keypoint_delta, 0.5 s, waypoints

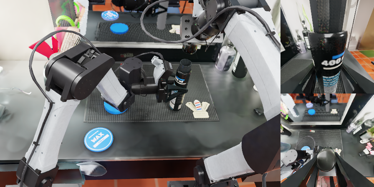R 163 382 574, -4 73 68, 100 0 5, 36. L 169 574 580, 99 1 10, 10 0 -99, 51. Camera 699, 4 73 68, 100 -5 0

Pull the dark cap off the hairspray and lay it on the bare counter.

R500500500536500502463500498 L501497501497497541506497457
